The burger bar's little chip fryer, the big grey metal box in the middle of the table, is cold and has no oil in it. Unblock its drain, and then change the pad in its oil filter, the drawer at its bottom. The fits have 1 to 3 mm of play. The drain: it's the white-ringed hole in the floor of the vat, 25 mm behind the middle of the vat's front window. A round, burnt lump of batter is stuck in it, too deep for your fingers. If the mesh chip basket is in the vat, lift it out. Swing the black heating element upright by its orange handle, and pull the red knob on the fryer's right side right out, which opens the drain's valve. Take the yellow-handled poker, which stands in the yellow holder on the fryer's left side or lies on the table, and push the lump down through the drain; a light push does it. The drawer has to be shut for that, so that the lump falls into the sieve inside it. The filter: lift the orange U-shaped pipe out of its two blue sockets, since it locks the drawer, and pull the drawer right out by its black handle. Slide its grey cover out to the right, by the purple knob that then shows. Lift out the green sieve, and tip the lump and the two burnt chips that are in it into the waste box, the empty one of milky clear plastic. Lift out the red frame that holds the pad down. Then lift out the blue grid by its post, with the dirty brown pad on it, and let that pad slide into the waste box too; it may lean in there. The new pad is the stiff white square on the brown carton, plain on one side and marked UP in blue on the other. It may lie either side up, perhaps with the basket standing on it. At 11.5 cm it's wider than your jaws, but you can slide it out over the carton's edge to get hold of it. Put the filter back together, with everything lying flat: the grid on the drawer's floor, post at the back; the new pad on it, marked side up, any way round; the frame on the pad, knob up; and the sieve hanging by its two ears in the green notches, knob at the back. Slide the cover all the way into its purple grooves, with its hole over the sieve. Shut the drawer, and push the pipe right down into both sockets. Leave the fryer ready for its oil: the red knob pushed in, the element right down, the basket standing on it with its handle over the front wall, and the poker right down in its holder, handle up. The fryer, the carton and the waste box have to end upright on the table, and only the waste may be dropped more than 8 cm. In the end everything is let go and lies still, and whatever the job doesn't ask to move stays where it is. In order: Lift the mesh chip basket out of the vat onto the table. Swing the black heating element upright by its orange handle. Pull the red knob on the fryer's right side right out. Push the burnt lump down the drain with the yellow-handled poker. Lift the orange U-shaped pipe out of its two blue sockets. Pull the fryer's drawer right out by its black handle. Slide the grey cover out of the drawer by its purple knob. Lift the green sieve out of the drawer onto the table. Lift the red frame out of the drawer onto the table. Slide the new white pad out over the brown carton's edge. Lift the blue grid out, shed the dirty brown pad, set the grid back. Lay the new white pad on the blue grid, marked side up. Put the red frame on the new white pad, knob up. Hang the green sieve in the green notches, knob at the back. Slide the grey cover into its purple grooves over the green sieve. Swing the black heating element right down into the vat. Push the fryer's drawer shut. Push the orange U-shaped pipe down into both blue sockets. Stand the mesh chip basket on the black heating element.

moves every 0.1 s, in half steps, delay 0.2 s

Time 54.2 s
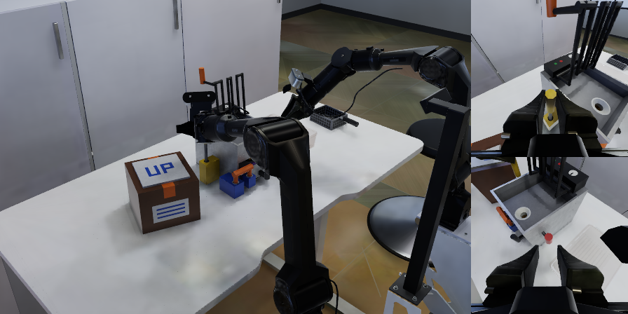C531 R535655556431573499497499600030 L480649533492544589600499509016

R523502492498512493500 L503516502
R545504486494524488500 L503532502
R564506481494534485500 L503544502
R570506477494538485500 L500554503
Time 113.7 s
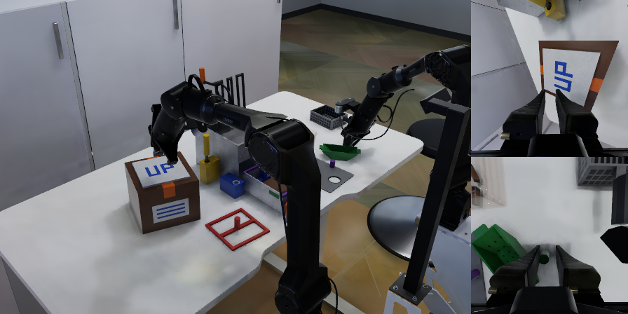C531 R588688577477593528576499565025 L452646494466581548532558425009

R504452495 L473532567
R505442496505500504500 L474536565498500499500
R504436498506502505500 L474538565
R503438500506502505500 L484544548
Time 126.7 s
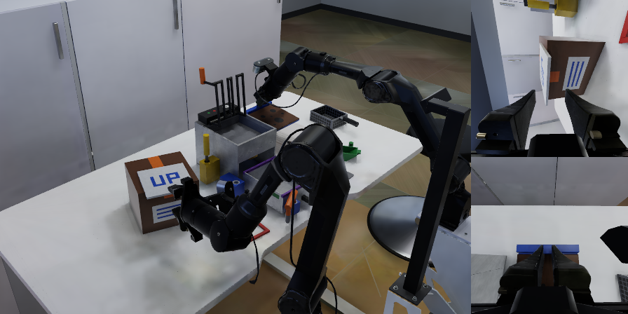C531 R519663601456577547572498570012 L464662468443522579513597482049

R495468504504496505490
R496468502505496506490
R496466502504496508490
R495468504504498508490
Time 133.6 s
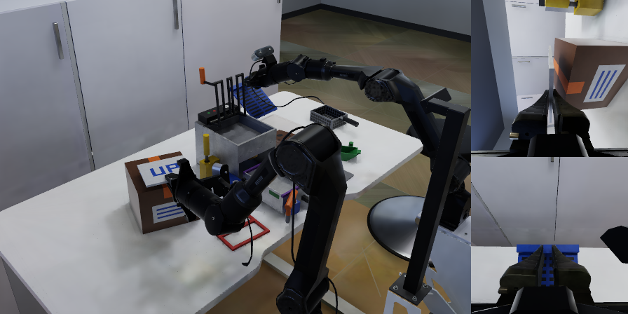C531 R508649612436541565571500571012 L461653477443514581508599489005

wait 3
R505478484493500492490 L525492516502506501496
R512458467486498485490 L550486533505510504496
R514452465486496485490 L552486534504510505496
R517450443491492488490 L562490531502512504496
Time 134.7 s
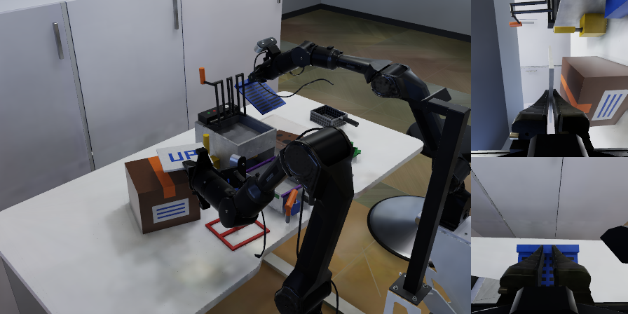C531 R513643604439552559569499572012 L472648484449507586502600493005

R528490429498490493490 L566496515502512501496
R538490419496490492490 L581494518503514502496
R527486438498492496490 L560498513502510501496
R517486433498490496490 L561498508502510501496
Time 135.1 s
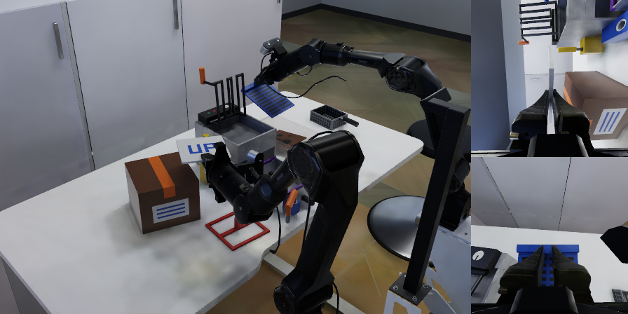C531 R517641592439557555566498575012 L483646488455504589500600496005

R515492426498486493490 L568498506502512501496
R517498413494484491490 L581496505502514501496
R514500431496486492490 L562500504502510501496
R504502428496484489490 L561502498500510500496
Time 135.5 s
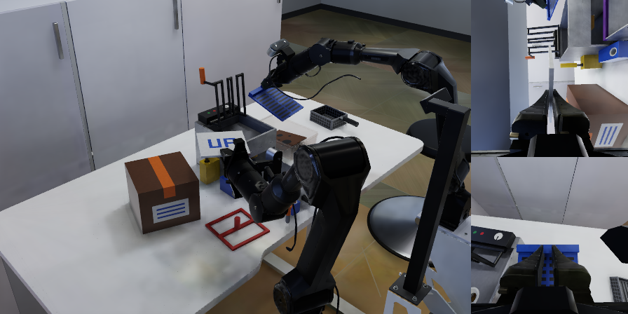C531 R522640582438559551561497579012 L494644491461501592498600498005

R496506422494482485490 L569502494500512500496
R493508410490478483490 L582502491501516498496
R493506425492482487490 L562506491498512499496
R491504426492480487490 L560508487498512499496
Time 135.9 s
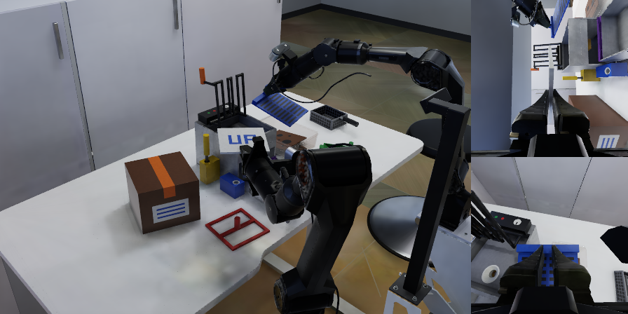C531 R522640571437565543554496584012 L505642491468499595498600500005

R487502423494478485490 L566508482497514498496
R484500411492474484490 L578510479497518498496
R487498433496480489490 L555510483496512499496
R490498430494480488490 L548514483496510499496
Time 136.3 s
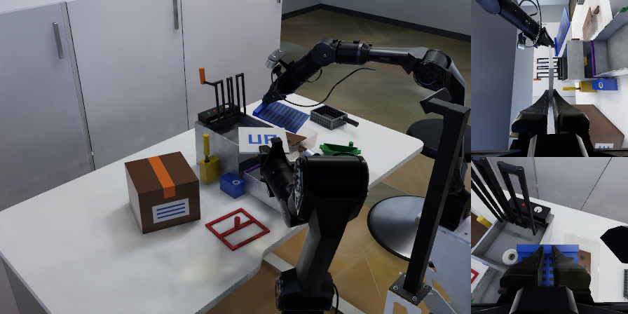C531 R521642559438571533544496590012 L516641490475498597499600502005

R492500424494478485490 L546516482496512499496
R491500418494476485490 L551516478494514498496
R493504435494480488490 L535514484496510499496
R496506445496482489490 L526512485494508501496
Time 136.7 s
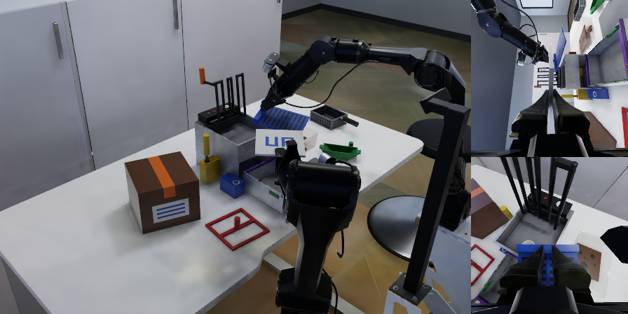C531 R519641547440576524534497594012 L525642487482499598500600501005

R499508452496484489490 L522516487494506501496
R499508454496484489490 L524514488494508501496
R498508459496486489490 L520516490494506501496
R499506464497488490490 L517514490494506501496
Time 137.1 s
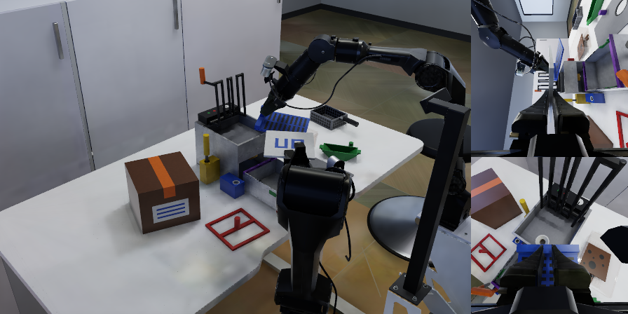C531 R518641539441579517524497597012 L529642485486499599500600501005

R498506469498490493490 L512514494494504501496
R500506473498492493490 L506514495
R499506474498492493490 L505514496
R499506474498492493490 L505512496
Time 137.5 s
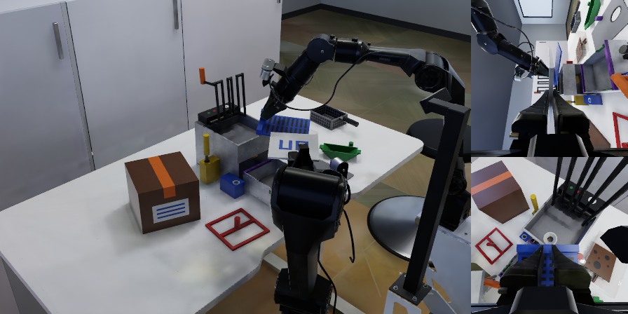C531 R518641534443581513519498598012 L531642484487500599501600500005

R501506476498492493490 L504512498
R502508481496494495490 L506512499
R500506487498496496490 L506512499
R499506492 L506510499
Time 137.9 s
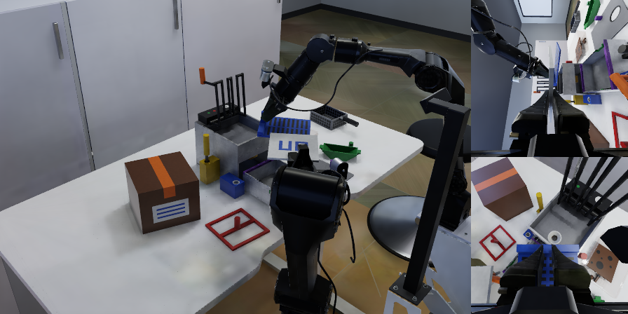C531 R519641531444582510516498599012 L531642484487500599501600500005

R499506492 L504508501
R500506493 L504504501
R500506493
R499506494
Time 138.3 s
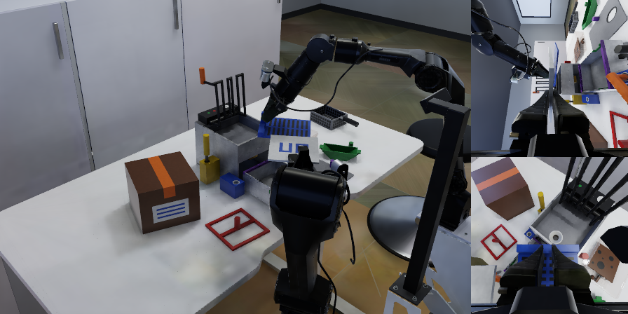C531 R519641530444583510515499599012 L531643484487501599501600499005

R500504497
hold
hold
hold
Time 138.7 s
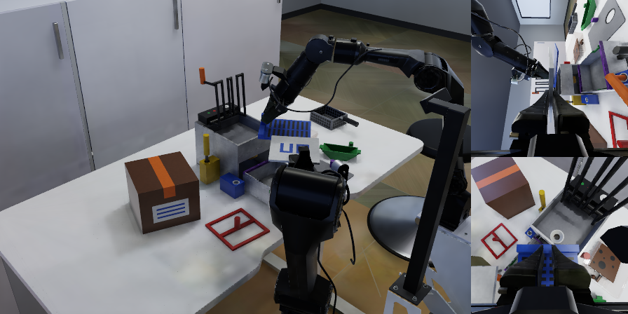C531 R519642530446583509514499599012 L532644484488502599501600499005

hold
L508492513
L517484528
L519486544502500501496
L517490555
L513498560
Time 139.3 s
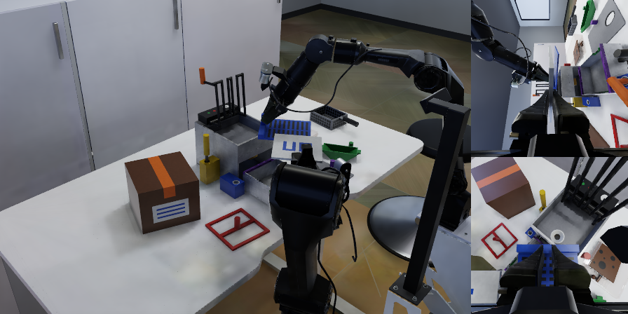C531 R519642529446583509514499599012 L534643486489502599499600498005

L510496560
L505494561507498498496
L502492561507498498496
L501492563507498498496
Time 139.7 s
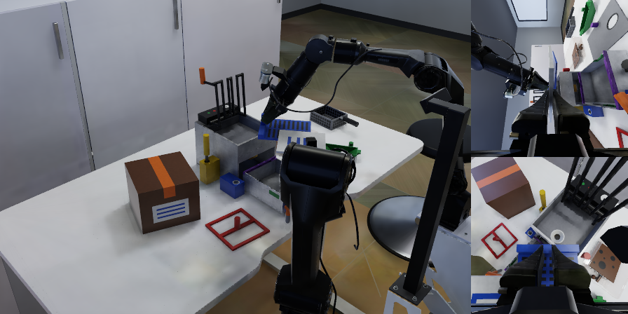C531 R519642529446583509514499599012 L537645495490504599498600496005

L501492563507500498496
L496494559507498498496
L493494552505498496496
L492490534505498496496
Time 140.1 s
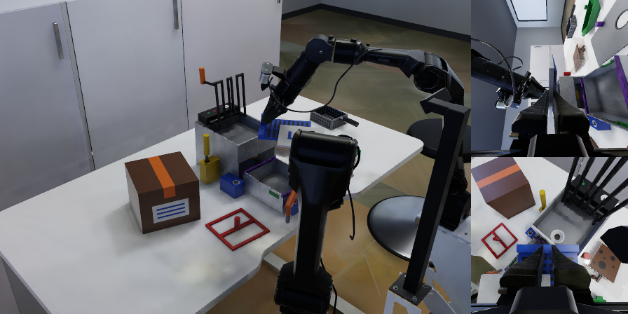C531 R519642529446583509514499599012 L538646505490504599498600496005

L482492521507498498496
L475496514505498496496
L473496510505498496496
L474494508505500496496
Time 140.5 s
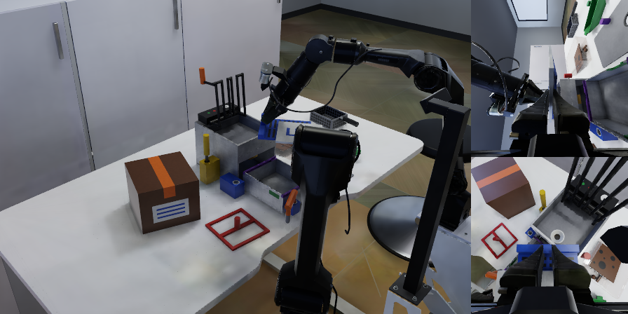C531 R519642529446583509514499599012 L537647510490503599498600496005

L475496506
L476496505
L482496504
L480500503
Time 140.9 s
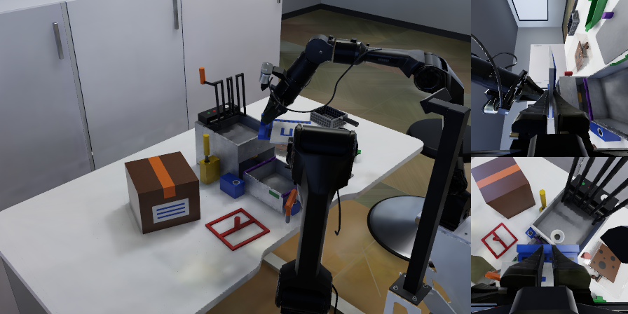C531 R519642529446583509514499599012 L534648511490503599499600497005

L479500502
L480500503
L484500501
L490500500
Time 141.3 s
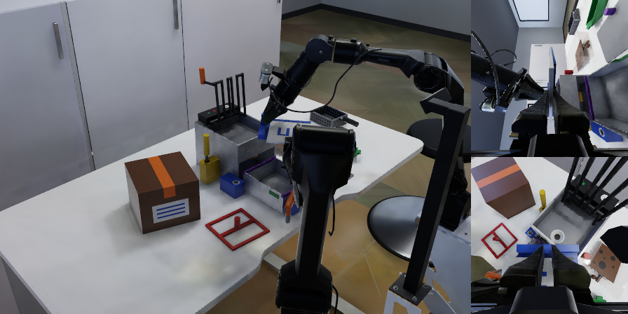C531 R519642529446583509514499599012 L532648512491502600499600498005

L491500498
L491500498
L491498498
L493498500
L494500498
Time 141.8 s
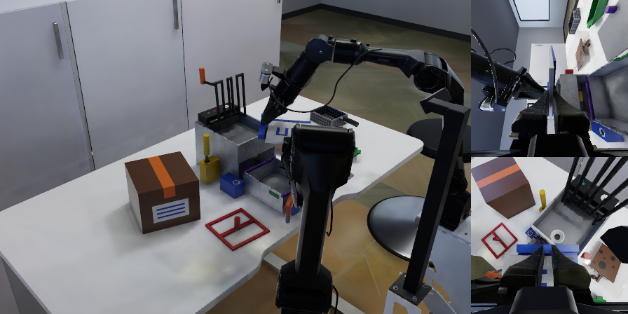C531 R519642529446583509514499599012 L531648512490502600500600498005

hold
hold
hold
hold
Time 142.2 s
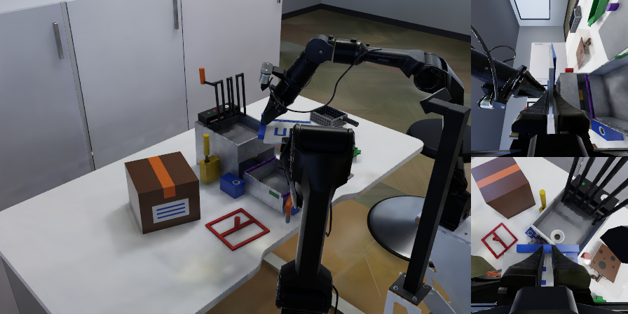C531 R519642529446583509514499599012 L530648512490502599500600499005

hold
L502498501502500501536
L502498501500500500536
L502500501500500500527
L502504501499500502507
hold
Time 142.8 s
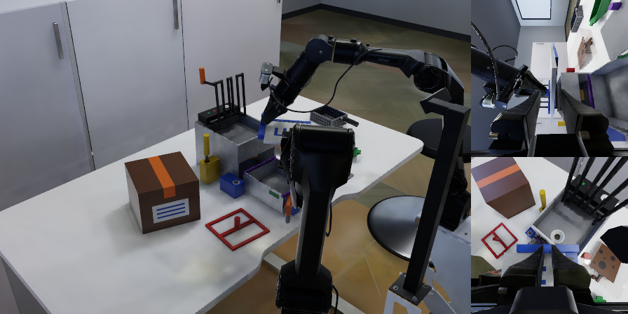C531 R519642529446583509514499599012 L530647512489500599500600500036

hold
hold
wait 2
L500500490
L503500480
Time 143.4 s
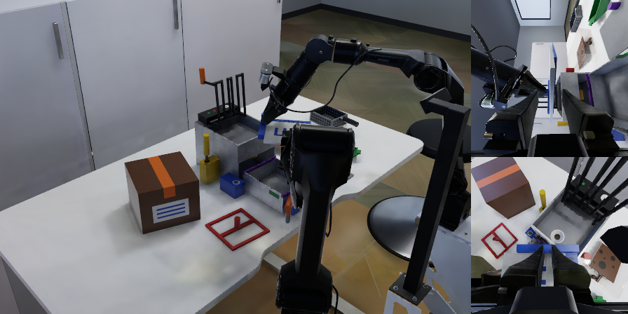C531 R519642529446583509514499599012 L530648512489501599500600499039

L503500470
L502496467
L502490474
L501490478
